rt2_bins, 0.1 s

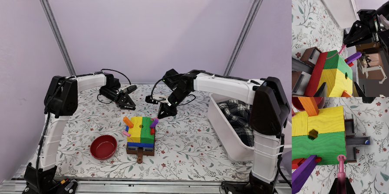R 284 -48 146, -4 50 -86, 99 -10 -10, 12. L 337 86 156, -42 -87 -26, -41 -7 91, 40. Camera -172 9 649, 77 2 -64, 2 -100 -1

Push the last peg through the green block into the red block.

0 128 129 127 127 128 129 255 128 128 128 128 128 128 146
